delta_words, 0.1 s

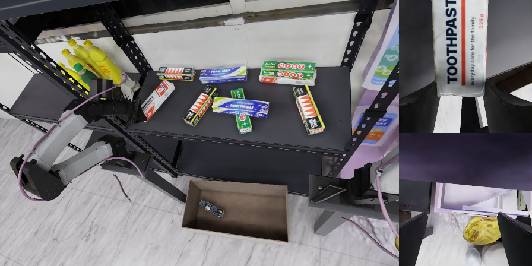R 523 510 208, 21 54 81, 97 -3 -24, 87. L -462 653 535, 37 79 50, 80 0 -60, 49. Camera 732, -26 82 51, 95 30 0

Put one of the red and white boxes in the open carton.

R right 0 open 1 L right 15 up 25 away 1 tipaway 2 cw 3 tipright 2 close 43
